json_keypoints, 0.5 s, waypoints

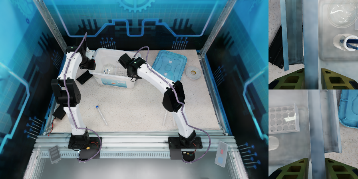R 412 -8 159, 50 -10 -86, -21 -98 -1, 16. L 463 297 162, 31 -8 -95, -17 -99 2, 14. Camera -165 2 959, 50 0 -87, 0 -100 0
{"right": {"points": [352.0, 4.1, 262.3, 416.3, 9.4, 159.5, 408.7, -25.5, 159.1]}, "left": {"points": [425.8, 306.5, 275.7, 459.8, 280.4, 162.3, 465.6, 314.2, 161.5]}}

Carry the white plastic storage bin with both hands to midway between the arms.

{"right": {"points": [350.4, 4.7, 267.2, 414.7, 2.7, 165.3, 410.8, -16.9, 165.2]}, "left": {"points": [426.8, 306.8, 278.4, 464.6, 289.1, 165.5, 468.4, 308.7, 165.4]}}
